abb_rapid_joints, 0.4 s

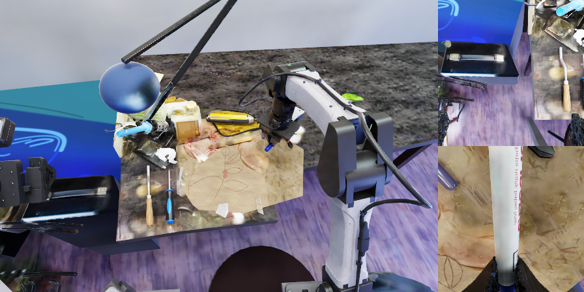R joints 10 126 109 -75 0 54, 410 -154 79, -5 0 -100, -69 -72 4, 14. L joints 48 69 90 -83 23 39, 209 364 313, 58 6 -82, 5 -100 -4, 94. Camera -1 32 709, 54 -3 -84, -5 -100 0
T_ROB_R: MoveAbsJ [10.2,126.4,109.3,-75.3,-0.2,53.5], vmax, fine, tool0;
T_ROB_R: g_MoveTo 13.7;
T_ROB_L: MoveAbsJ [47.7,69.0,90.3,-82.9,22.7,39.4], vmax, fine, tool0;
T_ROB_L: g_MoveTo 94.0;

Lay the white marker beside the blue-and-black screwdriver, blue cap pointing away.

T_ROB_R: MoveAbsJ [12.6,119.7,100.3,-67.8,-1.4,79.7], vmax, fine, tool0;
T_ROB_R: g_MoveTo 7.4;
